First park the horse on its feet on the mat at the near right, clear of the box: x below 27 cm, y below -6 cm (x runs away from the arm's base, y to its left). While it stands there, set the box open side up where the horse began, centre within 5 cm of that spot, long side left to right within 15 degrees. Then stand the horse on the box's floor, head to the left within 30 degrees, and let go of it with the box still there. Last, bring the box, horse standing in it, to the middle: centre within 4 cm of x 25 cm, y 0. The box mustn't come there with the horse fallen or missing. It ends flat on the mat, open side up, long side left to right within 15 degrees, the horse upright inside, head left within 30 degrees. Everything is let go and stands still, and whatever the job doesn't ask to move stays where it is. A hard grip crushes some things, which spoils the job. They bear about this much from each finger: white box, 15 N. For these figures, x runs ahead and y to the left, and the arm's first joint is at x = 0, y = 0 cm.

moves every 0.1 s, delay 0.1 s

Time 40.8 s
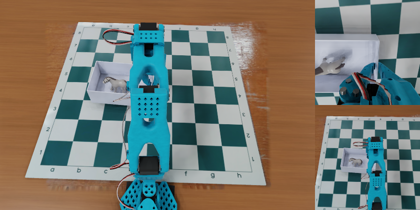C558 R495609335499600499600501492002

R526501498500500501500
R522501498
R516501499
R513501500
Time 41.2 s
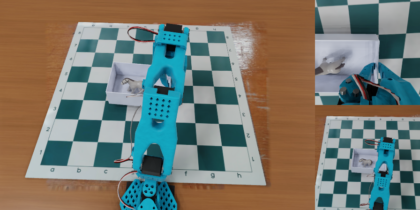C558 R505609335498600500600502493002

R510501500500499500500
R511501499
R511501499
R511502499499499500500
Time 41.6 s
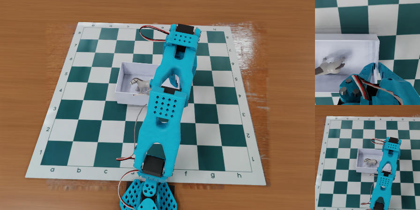C558 R510609335498600501600502493002

R510503500
R509504501500500500500
R506503500
R503505500
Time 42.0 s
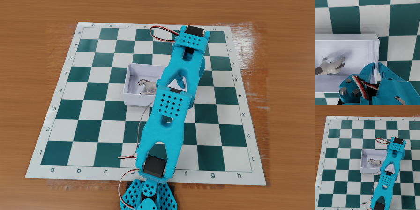C558 R514610335497600500600503494002

R503506501
R503508500
R501507499
R500507499
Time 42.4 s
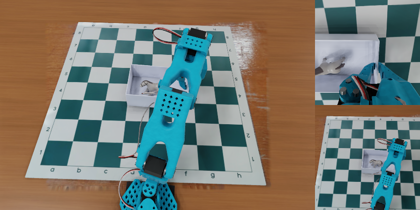C558 R515612335498600501600503494002

R501508500
R500507499
R500504499500500500514
R500503500500500500505
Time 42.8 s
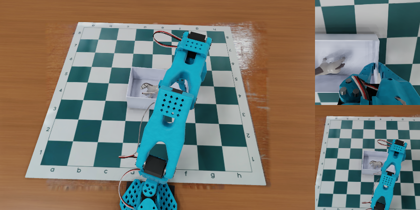C558 R515614335497600501600503494003

R500502500
hold
hold
hold
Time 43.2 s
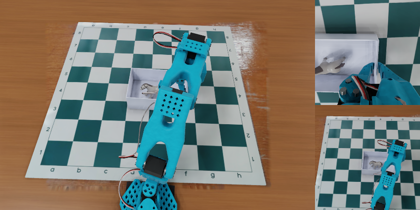C558 R515614335498600501600503494003

hold
hold
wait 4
R503499499499500500521
R505497498499499501521
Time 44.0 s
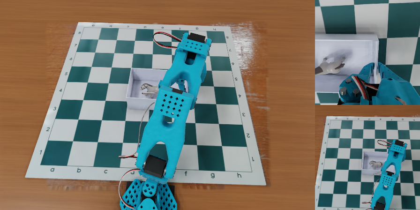C558 R515614335498600501600503494006

R504489499499500500515
R501482500
R502477499504500499500
R504475497507500497500
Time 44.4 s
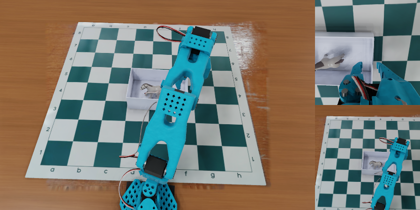C558 R516610334497600501600503495024

R511471489507500497500
R517474483506500497500
R516478483505500497500
R512483486504500497500
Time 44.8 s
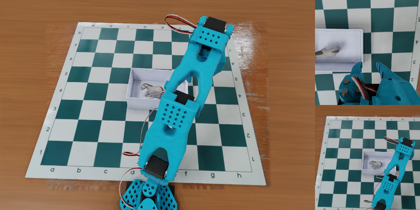C558 R522599331503599513600498495024

R505492491
R500498496
R498500498
R499499499
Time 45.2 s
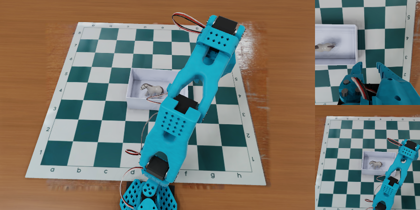C558 R525596328505599516600496494024

hold
R499499499
hold
hold
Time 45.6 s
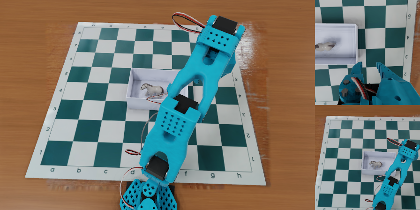C558 R524596328504599515600496494024

hold
hold
hold
hold
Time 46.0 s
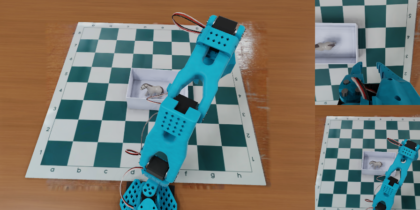C558 R524596328504599515600497494024

hold
hold
hold
hold
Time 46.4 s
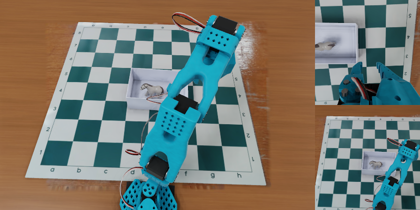C558 R524596328504599515600497494024

hold
hold
hold
hold
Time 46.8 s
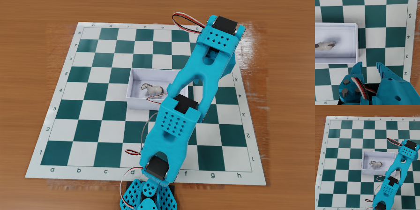C558 R524596328504599515600497494024

done
